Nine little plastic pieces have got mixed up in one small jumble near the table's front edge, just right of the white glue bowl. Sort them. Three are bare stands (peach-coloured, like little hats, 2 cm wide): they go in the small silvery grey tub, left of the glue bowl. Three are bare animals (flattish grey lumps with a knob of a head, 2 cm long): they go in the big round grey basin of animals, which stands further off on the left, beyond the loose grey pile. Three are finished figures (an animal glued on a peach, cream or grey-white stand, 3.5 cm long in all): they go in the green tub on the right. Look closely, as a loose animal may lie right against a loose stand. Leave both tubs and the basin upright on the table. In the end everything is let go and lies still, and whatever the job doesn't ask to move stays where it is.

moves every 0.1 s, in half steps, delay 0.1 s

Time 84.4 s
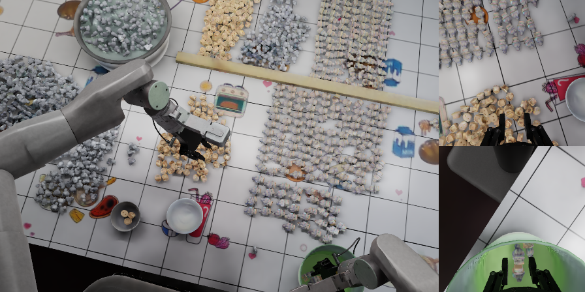C571 R560760248476596488462501592030e607652198 L490747326542588478454500411028e399672298

R515452513 L520506461503518503500e521482512
R516438509 L520510459503522505500e526478515
R518440515 L522508458503522505500
R518438515504500499516 L523508456503524505500
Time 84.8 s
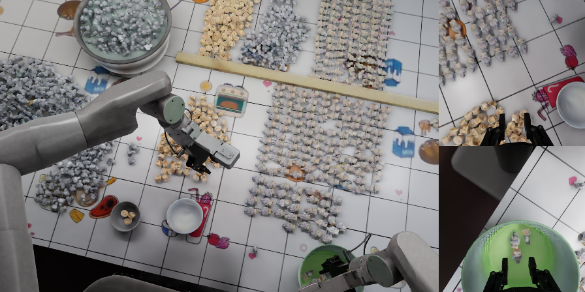C571 R563748249476596489462501593030e606650191 L495749317536590474441500419028e404670300

R517432513502500500516 L527512445505528505500
R513452512502502500510 L522508458503520503500
R506482509 L521508456503522503500
R503496503 L526512449505528505500e544480513
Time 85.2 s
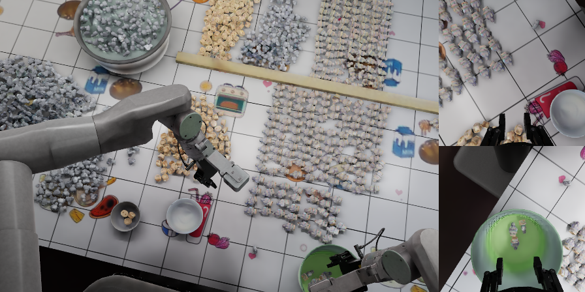C571 R565739250476596489462501593045e605649187 L499751309530591472431500428028e409669301

L533514433505532505500e554478513
L529514438508532507500
L529516438507532505500
L531516436507532505500
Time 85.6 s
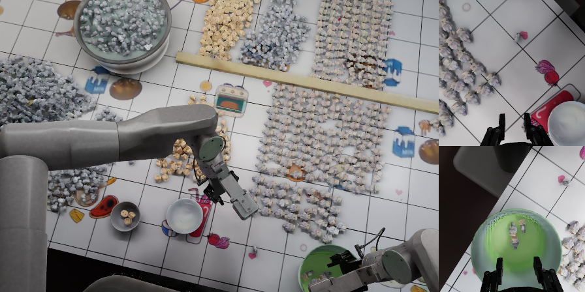C571 R565739251476596489462501593045e605649187 L505754296519594471416500446028e419667303

L531516436507532505500
L533516435507534505500e568486502
L531518436507534503500e569484499
L530520440509532502500
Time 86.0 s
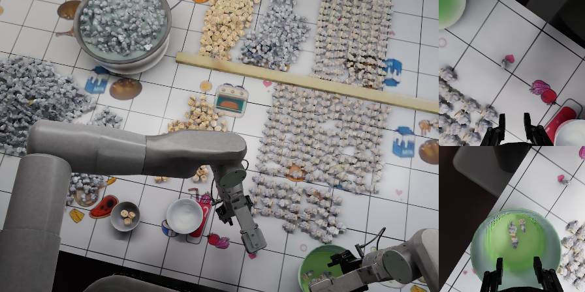C571 R565739251476596489463501593045e605649187 L512758283511595472406500466028e430666303

L517512466505518503500
L515512468502514502500
L515516468504514501500
L518516461504516501500
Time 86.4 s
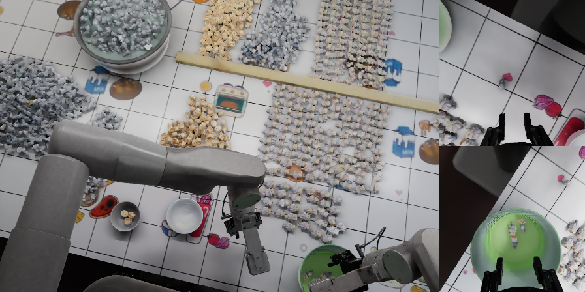C571 R565739251476596489463501593045e605649187 L515760275506596474403500478028e439666302

L511508477502510502500
L509508484
L509510484
L508512482
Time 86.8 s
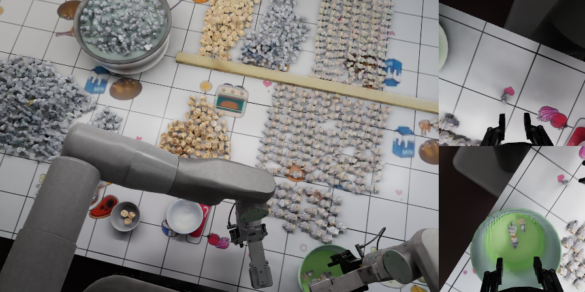C571 R565739251476596489463501593045e605649187 L518762271505597474402500482028e443667301

L507510486
L506508489
L506508489
L506508489
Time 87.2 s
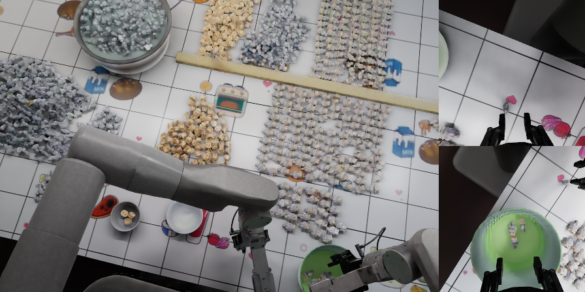C571 R565739251476596489463501593045e605649187 L519763268505597474402500482028e445668300

L506508490
L505506495
L502504500
hold
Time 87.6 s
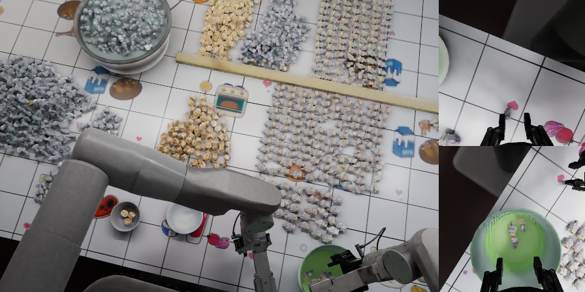C571 R565739251476596489463501593045e605649187 L520764267505596474402500482028e446669300

hold
L505502503
L511502502502502500500
L513504501
L513504501
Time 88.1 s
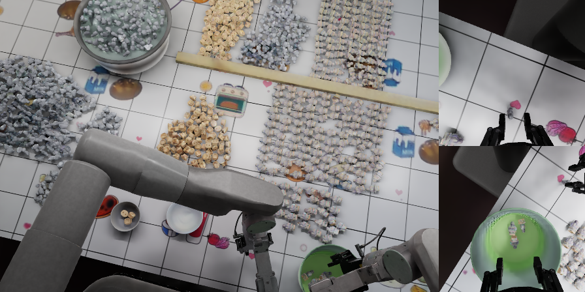C571 R565739251476596489463501593045e605649187 L521765267505597475402501482028e447670299

L507508503
L502512500
L498512498
L500512498
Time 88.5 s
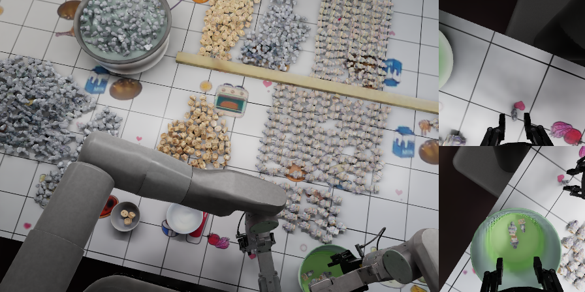C571 R565739251476596489463501593045e605649187 L522766267505597475402500482028e449670299

L500514500
L500512500
L500512500
L500514500e499520496
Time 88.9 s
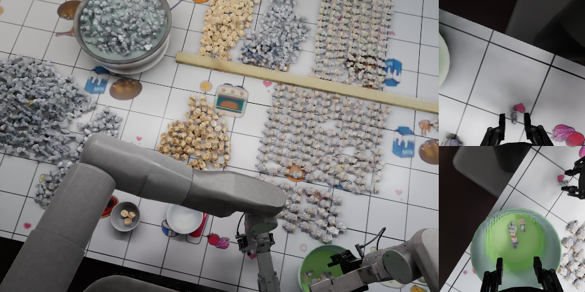C571 R565739251476596489463501593045e605649187 L522769267505597475402500482028e449672298

L500512500e497520497
L499508496
L500506500
L500504502498500500479
